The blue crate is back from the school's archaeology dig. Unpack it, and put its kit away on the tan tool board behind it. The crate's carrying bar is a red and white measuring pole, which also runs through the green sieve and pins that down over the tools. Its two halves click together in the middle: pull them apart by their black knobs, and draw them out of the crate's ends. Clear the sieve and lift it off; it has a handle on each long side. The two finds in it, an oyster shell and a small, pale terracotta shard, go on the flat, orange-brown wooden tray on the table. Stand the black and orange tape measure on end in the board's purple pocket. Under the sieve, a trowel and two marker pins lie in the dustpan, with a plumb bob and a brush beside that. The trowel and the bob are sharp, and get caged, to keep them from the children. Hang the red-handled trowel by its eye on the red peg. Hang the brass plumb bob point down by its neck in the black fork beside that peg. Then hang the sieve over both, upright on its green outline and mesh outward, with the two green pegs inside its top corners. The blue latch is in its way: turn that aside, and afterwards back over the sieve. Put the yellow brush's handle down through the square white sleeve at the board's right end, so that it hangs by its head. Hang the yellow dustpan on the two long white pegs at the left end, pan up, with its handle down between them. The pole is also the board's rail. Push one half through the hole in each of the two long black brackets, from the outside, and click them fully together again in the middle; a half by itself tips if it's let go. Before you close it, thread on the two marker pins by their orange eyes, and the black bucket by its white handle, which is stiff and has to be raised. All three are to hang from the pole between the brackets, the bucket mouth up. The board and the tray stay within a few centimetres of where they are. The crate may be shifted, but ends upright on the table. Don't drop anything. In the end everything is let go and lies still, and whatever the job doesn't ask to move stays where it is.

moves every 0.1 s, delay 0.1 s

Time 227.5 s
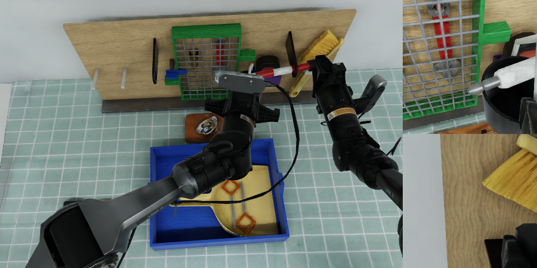C563 R560655373487509599501600491024 L521656355519548586598500479005

L528501505
L529501504
L521505503
L513509502
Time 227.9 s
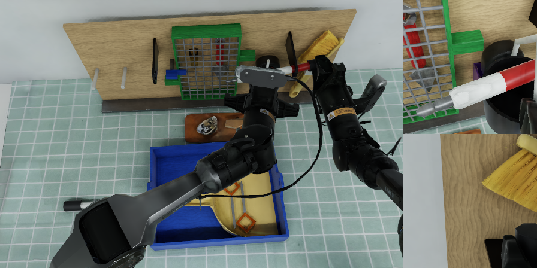C563 R560655373487509599501600491024 L530656357518548586598500479005

L505512502
L502513503
L501509502
L501506502
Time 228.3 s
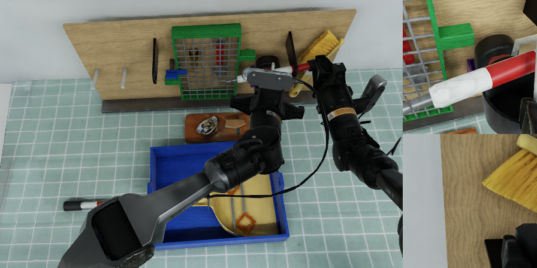C563 R560655373487509599501600491024 L532659357518549585598501479005

L501504502
L501502502
L501502502
L501502502
L501502502
L501502502
L501502502
L500502501
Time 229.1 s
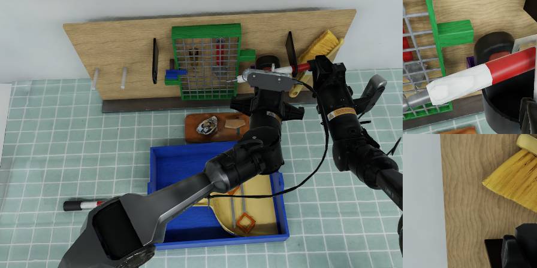C563 R560655373487509599501600491024 L533660357518550585598501479005

L499502501
hold
hold
hold
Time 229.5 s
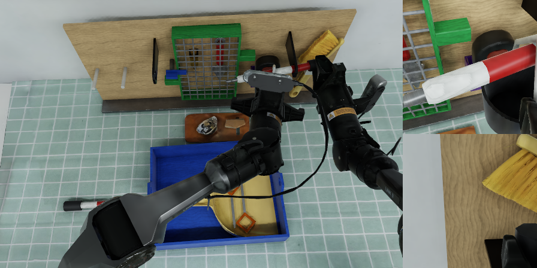C563 R560655373487509599501600491024 L533661357519550585597501478005

L499499501501500500528
L500499500500500500528
L500499500500500500519
hold
hold
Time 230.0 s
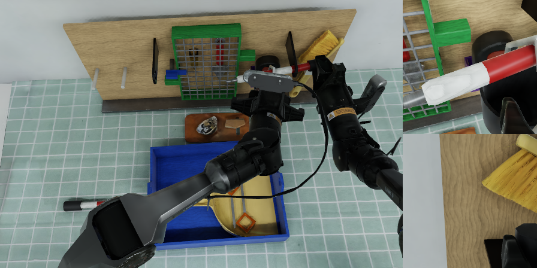C563 R560655373487509599501600491024 L533661357519549585597501478031

hold
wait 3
L497492487
L494486475
L487490468496498500500
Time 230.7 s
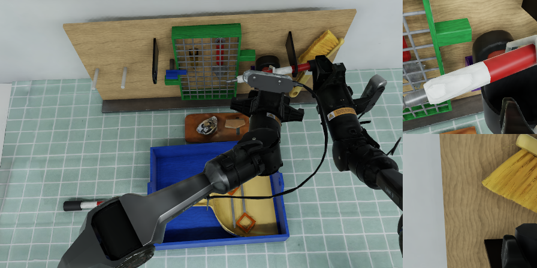C563 R560655373487509599501600491024 L532660356519549585597501477031

L486495465493497500500
L477522467482494501493
L470547469472491502493
L468561464465491502500
